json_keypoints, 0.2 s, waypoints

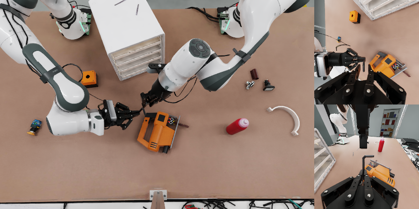R 616 -86 182, -29 82 -50, 94 33 0, 8. L 598 -30 261, 16 -47 -87, -28 82 -50, 30. Camera 868 15 1010, -34 -1 -94, 1 100 -1
{"right": {"points": [649.7, -184.8, 241.6, 602.3, -90.9, 182.2, 628.7, -81.8, 182.1]}, "left": {"points": [578.4, 26.4, 365.2, 590.6, -9.4, 248.7, 604.7, -50.3, 273.3]}}

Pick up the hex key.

{"right": {"points": [649.7, -184.9, 241.6, 606.0, -89.8, 181.9, 624.9, -83.3, 181.9]}, "left": {"points": [584.7, 13.3, 346.6, 596.9, -22.8, 230.1, 611.3, -63.8, 255.1]}}
